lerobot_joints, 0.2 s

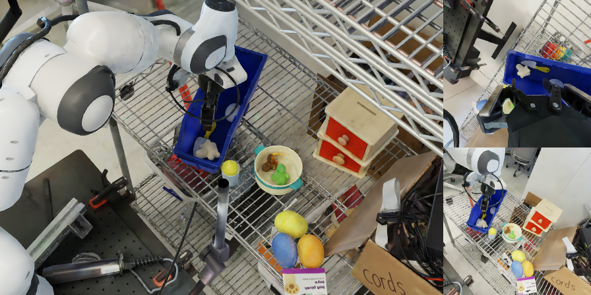R joints 15 39 -3 -94 -3 121 61, 616 125 139, -19 -11 -98, 70 68 -21, 74. Camera 84 -610 1439, 33 42 -85, 79 -61 0
{"j1.pos": 15.3, "j2.pos": 39.4, "j3.pos": -3.0, "j4.pos": -94.5, "j5.pos": -2.7, "j6.pos": 121.4, "j7.pos": 61.0, "grip.pos": 84}

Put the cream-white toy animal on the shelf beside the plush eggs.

{"j1.pos": 16.1, "j2.pos": 41.3, "j3.pos": -3.9, "j4.pos": -92.0, "j5.pos": -3.4, "j6.pos": 119.9, "j7.pos": 63.1, "grip.pos": 84}
